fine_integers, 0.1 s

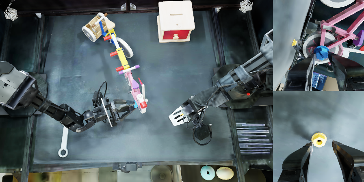R -122 -216 22, 0 1 -100, -43 90 1, 39. L -91 -12 102, 35 -94 -4, 37 10 92, 24. Camera -290 -27 914, 30 0 -95, -3 -100 -1
-12249,-21581,2179,6908,-30624,-207,3911,-9130,-1239,10203,14990,5856,-268,2365

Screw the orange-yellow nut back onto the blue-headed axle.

-12125,-22213,1870,6952,-30669,-38,3952,-9134,-1231,10197,14992,5873,-272,0
